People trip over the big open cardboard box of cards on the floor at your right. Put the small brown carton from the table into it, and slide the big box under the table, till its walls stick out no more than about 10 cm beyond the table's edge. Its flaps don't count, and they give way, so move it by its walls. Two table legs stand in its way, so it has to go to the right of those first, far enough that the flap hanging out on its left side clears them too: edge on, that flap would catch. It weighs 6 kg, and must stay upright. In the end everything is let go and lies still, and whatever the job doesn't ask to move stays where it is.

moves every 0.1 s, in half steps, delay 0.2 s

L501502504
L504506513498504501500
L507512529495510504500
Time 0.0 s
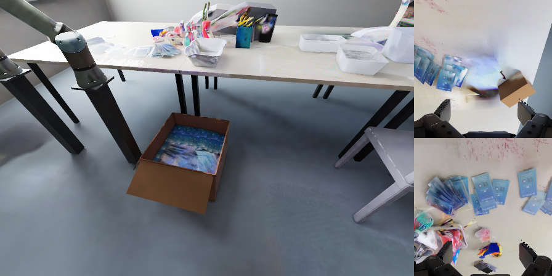C546 R372508561513588546403502524088 L194511601509589546402499522088

L508518548493516504500
L509526564492520502500
L506536580492524502500
L499548592490526501500
L489558606492530500500
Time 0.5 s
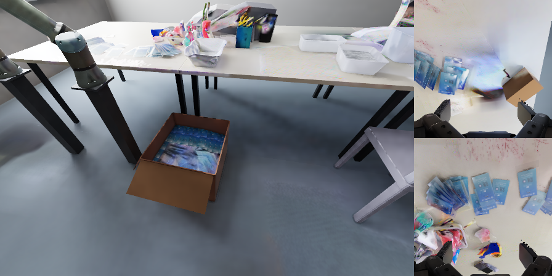C546 R372508561513588546403502524088 L195516611512591540405498532088

L476570614493532498500
L462582621494534495500
L448594623496534493500
L433604621500534492500
L420612615505532490500
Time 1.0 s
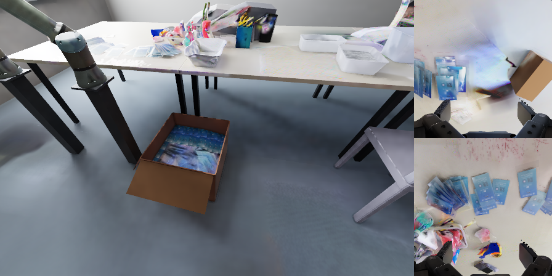C546 R372508561513588546403502524088 L190531636522593530416502555088

L407618606507530489500
L399622594509528489500
L395622580511528488500
L394618564515524487500
L400608550515520489500
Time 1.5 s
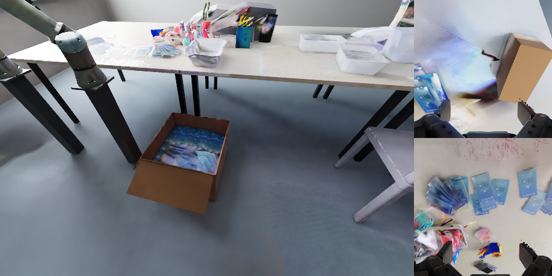C546 R372508561513588546403502524088 L171558660536589527433505574088

L411596536514516491500
L424580525513514494500
L442560516509510495500
L465536509506506498500
L485516505
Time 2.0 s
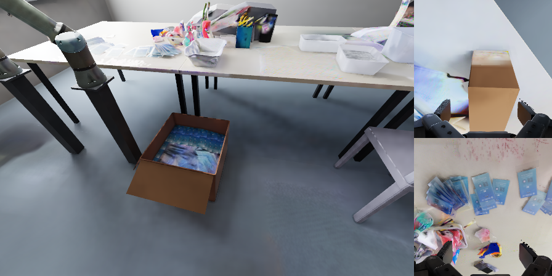C546 R372508561513588546403502524088 L149582670548583530445501584088

L495504504
hold
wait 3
L506508505
L511516509501500498500
L514522510
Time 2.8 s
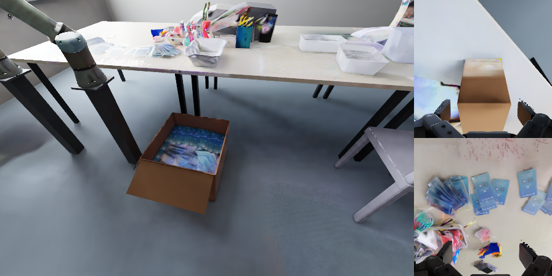C546 R372508561513588546403502524088 L147584670548582531446500584088

L515524508
L514522506
L515522508
L512522507
L514524506
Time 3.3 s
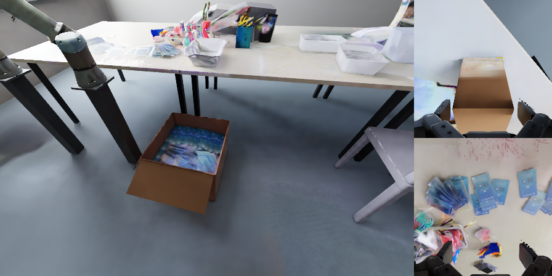C546 R372508561513588546403502524088 L150588673549581531446500584088

L514522506
L514522506
L512522507
L512522507
L514522506
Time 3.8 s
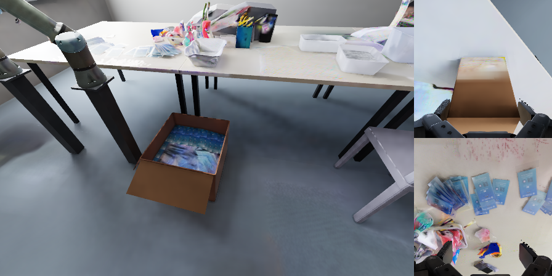C546 R372508561513588546403502524088 L152592674549581531446500584088

L514522506
L509516503
L505508503500500500460
L502502499500500500460
L502502499500500500460
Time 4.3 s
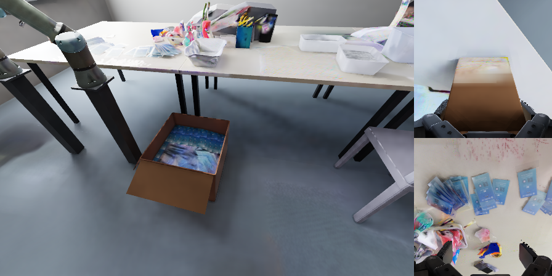C546 R372508561513588546403502524088 L155596676549581531446500584087

L500500494498500501460
L499498496498500501460
L498500494498500501460
hold
hold
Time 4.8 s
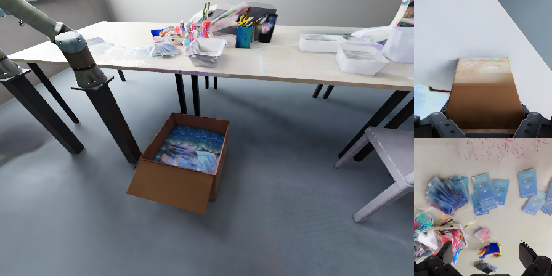C546 R372508561513588546403502524088 L154596676549582531446500584078

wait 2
L499490498
L499480498
L499470498
L501466502
L501466502
L501466502
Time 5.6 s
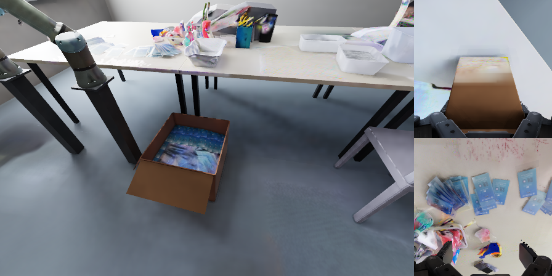C546 R372508561513588546403502524088 L155593675549582531446501584078

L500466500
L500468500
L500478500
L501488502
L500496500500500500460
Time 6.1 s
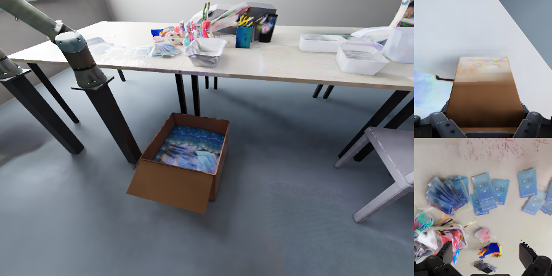C546 R372508561513588546403502524088 L154587675549582531446501584077

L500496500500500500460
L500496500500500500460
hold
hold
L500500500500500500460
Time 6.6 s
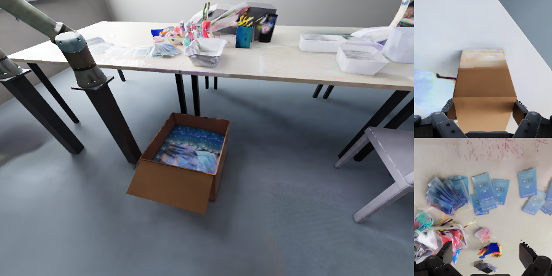C546 R372508561513588546403502524088 L154586675549582531446501584075

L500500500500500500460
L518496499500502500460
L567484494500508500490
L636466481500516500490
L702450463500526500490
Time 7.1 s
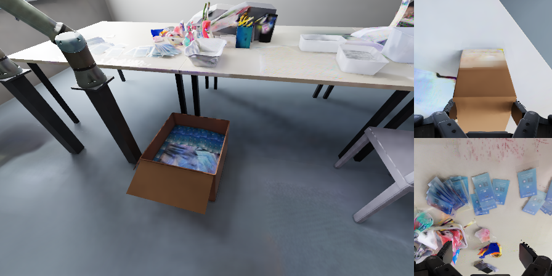C546 R372508561513588546403502524088 L156585675549582530447500585074

L750440436501532502490
L779436401501538502490
L682458425500526500490
L679460403500528500490
L698460368500532500490
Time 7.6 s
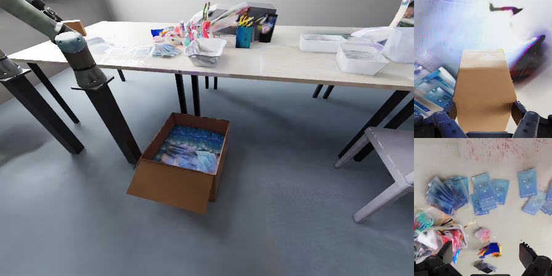C546 R372508561513588546403502524088 L205574662554582519467500594074

L677464381500528500490
L651468372500528500490
L649472345500532500490
L685466286500542500490
L640476302500536500490
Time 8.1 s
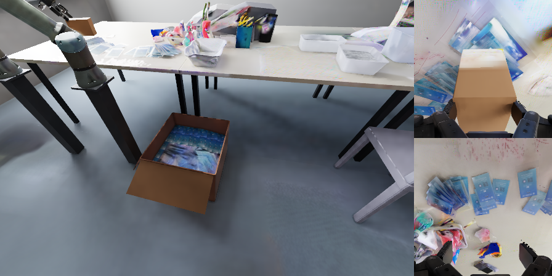C546 R372508561513588546403502524088 L248565631557582504492500600074

L600484329500530500490
L566490367499524498490
L537496417499516498490
L516500464500508500490
L503502491
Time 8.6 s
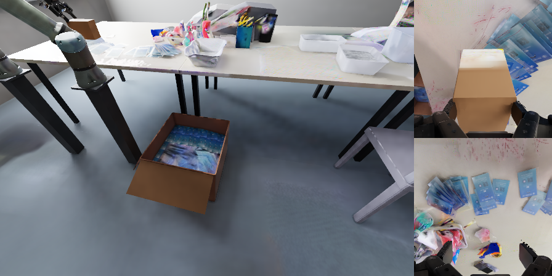C546 R372508561513588546403502524088 L270561597557582492514500599074

hold
hold
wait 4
R495504506500494500500
R480512525498480501500
R456526549496460501500
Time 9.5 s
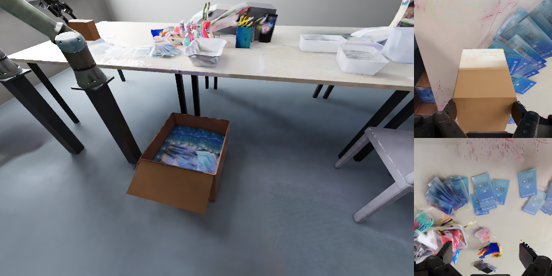C546 R372508561513588546403502524088 L271561594556582491516500599074

R429540574497440503500
R402552589497424503500
R374564595499412504500
R349574593499402504500
R327578585504398505500
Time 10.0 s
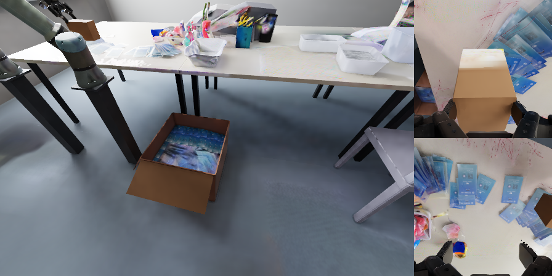C546 R358516575492589546401500483088 L271561594556582491516500599074

R312582570504398507500
R306582549507402508500
R308580530507408510500
R322572513507418510500
R347562499507432510500
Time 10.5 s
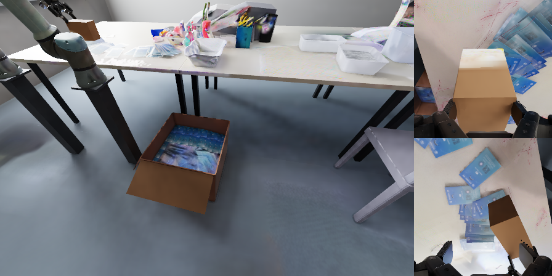C546 R317534591457586527443498418088 L271561594556582491516500599074

R383548492505448509500
R427530493504468505500
R468514497501486502500
R491502499
R500500500
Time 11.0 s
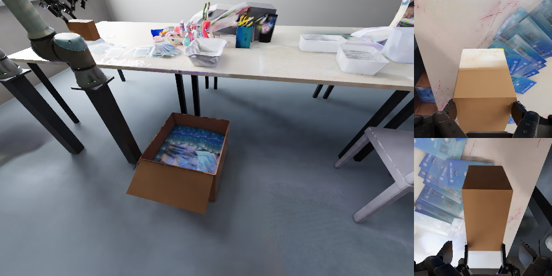C546 R289545591443582509484500401088 L271561594556582491516500599074

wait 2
R502510499
R504522499
R506530498
R506530498
R506530498
R506530498
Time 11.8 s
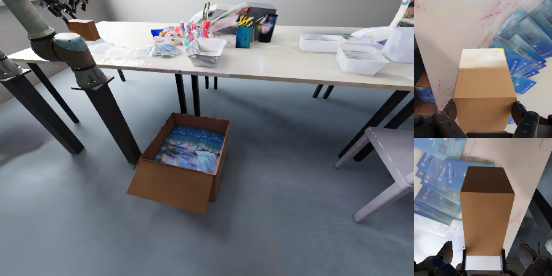C546 R289549591443582509485500401088 L271561594556582491516500599074

R506532498
R506530498
R500530500
R496526501
R490526501
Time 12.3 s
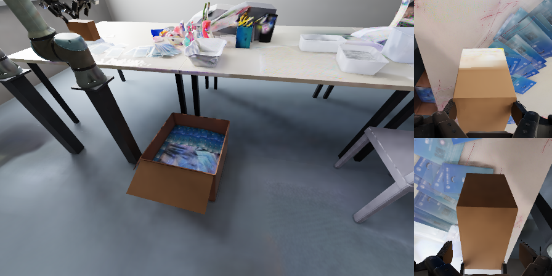C546 R290556590443582509485500401088 L271561594556582491516500599074

R488522502
R485522500
R486522502
R485522500
R486522502
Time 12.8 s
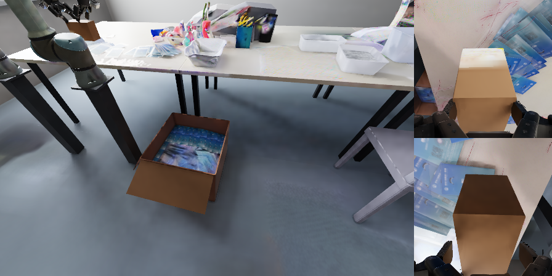C546 R288561591443582509485500401088 L271561594556582491516500599074

R484520501
R484522503
R484522501
R486522502
R490514501500500500460
